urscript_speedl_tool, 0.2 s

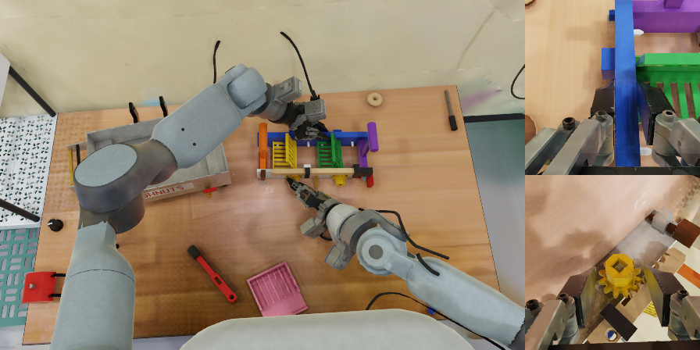R 83 931 362, -51 51 69, -70 -71 0, 43. L 167 916 489, 70 71 1, 1 0 -100, 16. Camera 965, 0 92 38, 100 0 0

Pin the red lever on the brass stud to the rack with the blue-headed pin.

speedl(in_tool([0.003, 0.001, -0.029, 0.00, 0.00, 0.00]), a=5) # right
rq_move(144) # right
speedl(in_tool([0.000, 0.000, 0.000, 0.00, 0.00, 0.00]), a=5) # left
rq_move(255) # left
